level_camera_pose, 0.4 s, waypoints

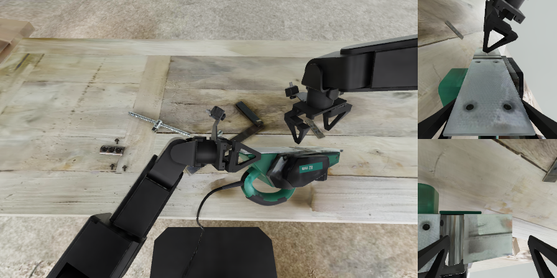R 280 423 263, 17 91 -38, 91 0 41, 99. L 99 413 197, 97 23 7, 23 -79 -56, 74. Base. Camera 547, 0 87 50, 100 0 0
R570606316517591462591500541099 L525603299597523507523421444074 B500500500

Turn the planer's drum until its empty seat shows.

R569606314517591463591499541099 L524604299597525507524420445065
